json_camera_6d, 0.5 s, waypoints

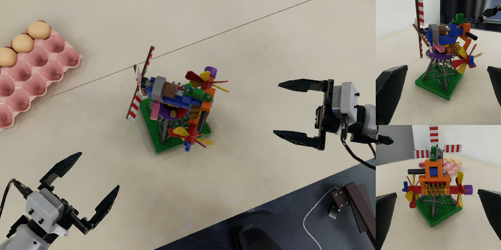R 162 -28 668, -98 -15 9, 17 -94 28, 81. L -151 80 637, 64 -72 27, 77 62 -18, 81. Camera 829, 0 -28 -96
{"right": {"position": [0.162, -0.028, 0.668], "rotation": [-0.047, -0.291, -0.955, 0.170, -0.945, 0.280], "gripper": 0.081}, "left": {"position": [-0.151, 0.080, 0.637], "rotation": [0.035, -0.320, -0.947, 0.766, 0.617, -0.180], "gripper": 0.081}}

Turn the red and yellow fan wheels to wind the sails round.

{"done": true}
